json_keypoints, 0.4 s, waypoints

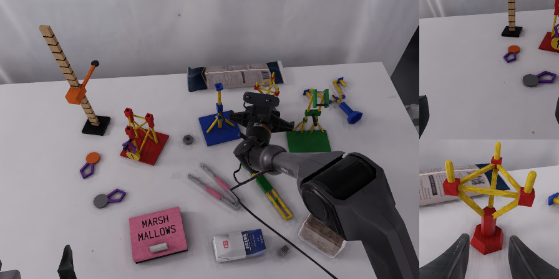R 564 -136 43, 89 -28 -37, -30 -95 0, 33. L 169 324 146, 91 19 -36, 15 -98 -13, 105. Camera 3 5 707, 58 1 -82, -4 -100 -4
{"right": {"points": [457.3, -102.5, 87.2, 571.6, -110.2, 42.7, 555.6, -161.2, 42.6]}, "left": {"points": [59.7, 301.2, 189.6, 178.8, 262.5, 138.5, 160.1, 384.6, 154.2]}}

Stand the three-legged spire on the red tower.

{"right": {"points": [494.9, -113.5, 75.9, 609.2, -121.9, 31.5, 593.2, -172.4, 31.5]}}
